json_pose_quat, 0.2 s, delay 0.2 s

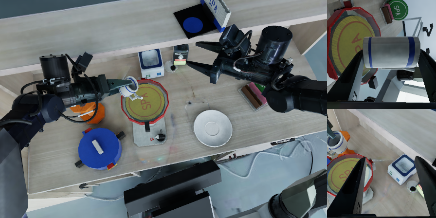R 422 -181 338, 71 68 -20, 69 -72 0, 57. L 438 19 252, 10 -91 -41, -27 -42 87, 62. Camera 140 0 792, 34 -12 -93, -32 -95 0
{"right": {"position": [0.422, -0.181, 0.338], "rotation": [0.234, -0.720, -0.289, -0.586], "gripper": 0.057}, "left": {"position": [0.438, 0.019, 0.252], "rotation": [0.532, 0.834, -0.089, 0.116], "gripper": 0.062}}

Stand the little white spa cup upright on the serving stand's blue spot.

{"right": {"gripper": 0.056}, "left": {"position": [0.447, -0.031, 0.276], "rotation": [0.591, 0.794, -0.004, 0.140], "gripper": 0.050}}
